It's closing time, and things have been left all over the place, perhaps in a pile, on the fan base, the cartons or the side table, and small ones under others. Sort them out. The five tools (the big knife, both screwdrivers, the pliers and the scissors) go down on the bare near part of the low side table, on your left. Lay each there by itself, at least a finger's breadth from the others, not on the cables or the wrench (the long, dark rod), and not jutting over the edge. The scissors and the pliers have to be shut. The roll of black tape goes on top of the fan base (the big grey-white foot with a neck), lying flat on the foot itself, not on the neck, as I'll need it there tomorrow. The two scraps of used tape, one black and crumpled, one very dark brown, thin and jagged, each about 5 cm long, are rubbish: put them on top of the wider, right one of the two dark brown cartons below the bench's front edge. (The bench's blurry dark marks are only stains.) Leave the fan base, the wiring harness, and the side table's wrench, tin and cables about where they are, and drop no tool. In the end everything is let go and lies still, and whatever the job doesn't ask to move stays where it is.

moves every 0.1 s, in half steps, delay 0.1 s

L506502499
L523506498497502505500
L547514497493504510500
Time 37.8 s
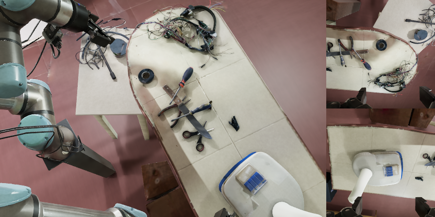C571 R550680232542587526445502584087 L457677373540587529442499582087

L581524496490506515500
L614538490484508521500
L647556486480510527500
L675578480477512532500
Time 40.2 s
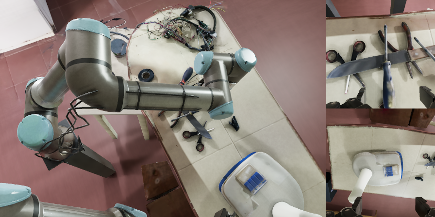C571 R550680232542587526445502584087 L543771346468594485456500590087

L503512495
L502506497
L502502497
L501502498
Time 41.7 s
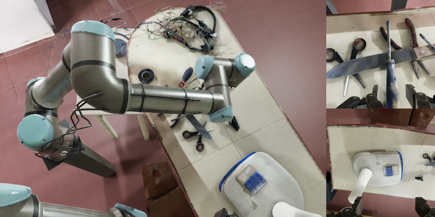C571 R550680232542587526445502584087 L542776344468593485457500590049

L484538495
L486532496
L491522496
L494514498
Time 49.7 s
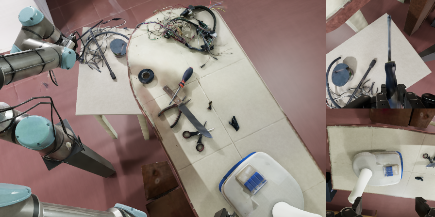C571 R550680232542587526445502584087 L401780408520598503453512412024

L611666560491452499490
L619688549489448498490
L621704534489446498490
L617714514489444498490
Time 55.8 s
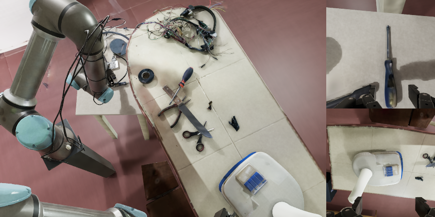C571 R550680232542587526445502584087 L432845407520598503516500401057

hold
L502494504500498500500
L502474511498490499500
L503442525496480499500
L499404538493466500500
L496364547491454499500
L487328549488442500500
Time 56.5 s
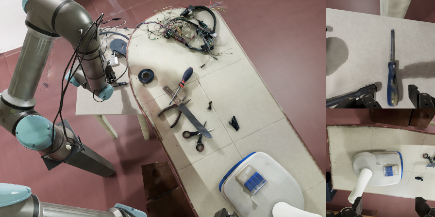C571 R550680232542587526445502584087 L432837410520598503525498403057

L476298544487434498500
L462276533485428497500
L450264518485424497500
L439262498485422497500
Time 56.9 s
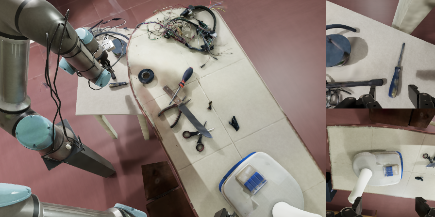C571 R550680232542587526445502584087 L429813415520598503551493414057

L431272481485424497500
L427290465485430497500
L430318457487438498500
L438352455488448500500
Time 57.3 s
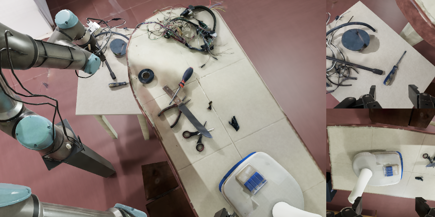C571 R550680232542587526445502584087 L421786413520598503574487434057

L451394461491462499500
L468432472496474499500
L480462482497486501500
L491482492498492499500
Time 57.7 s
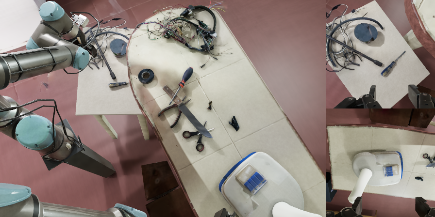C571 R550680232542587526445502584087 L416773409519598503583485447057

L495492497
L498496499
hold
hold
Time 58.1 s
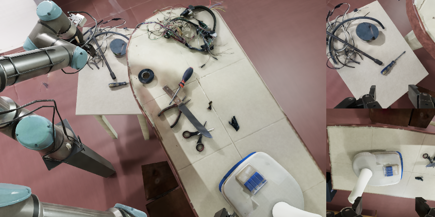C571 R550680232542587526445502584087 L415772409520598503584485449057

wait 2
L516500505499500502500
L561496520495500504500
L631492537491500506500
L716488545488500511500
L800486538485502516500
L757490527489502514500
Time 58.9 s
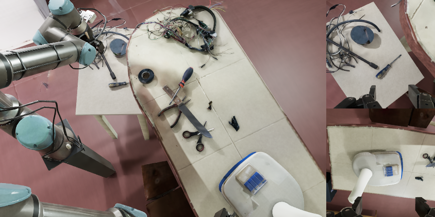C571 R550680232542587526445502584087 L433771413517599499585485449057

L809492498488502518500
L730496487491500513500
L785500454491500518500
L716502457494500513500
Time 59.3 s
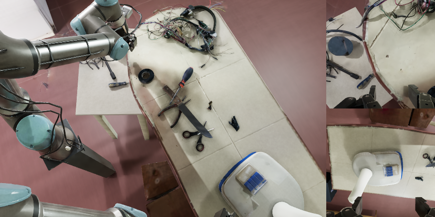C571 R550680232542587526445502584087 L466770414510599494586488450057

L771506421495500518500
L707506432497500515500
L747510396498502518500
L684508415498502513500
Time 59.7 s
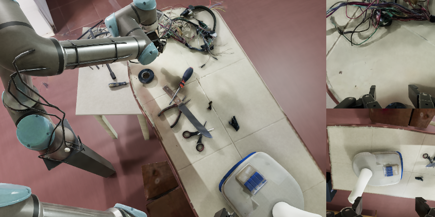C571 R550680232542587526445502584087 L495770406504600492586493450057

L706510386500502514500
L698512376501502513500
L670512386502500511500
L623510413502500508500
